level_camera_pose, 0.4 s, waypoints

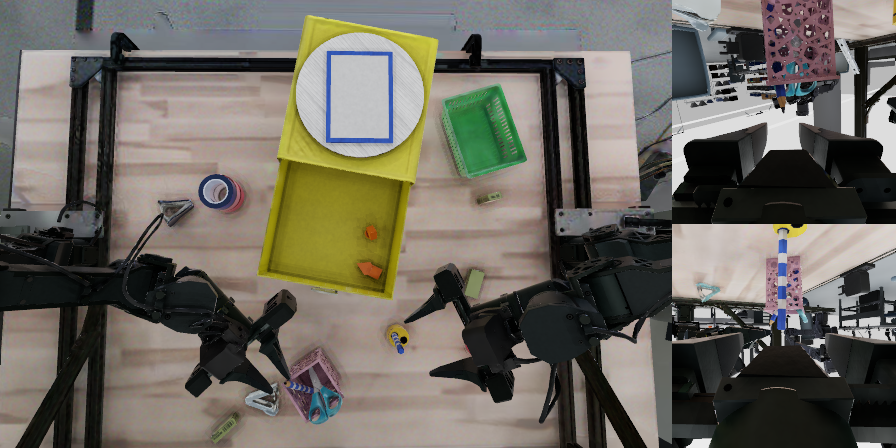R 139 548 -134, -81 43 -39, 43 -2 -90, 78. L -80 561 -186, 65 18 -74, 76 -9 64, 30. Camera 699, 2 100 8, 100 -2 0
R535637216419543461543498410078 L480640204565518426576491564030

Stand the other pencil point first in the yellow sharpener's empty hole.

R535637217419543460543498410079 L480647205554516417584501555030
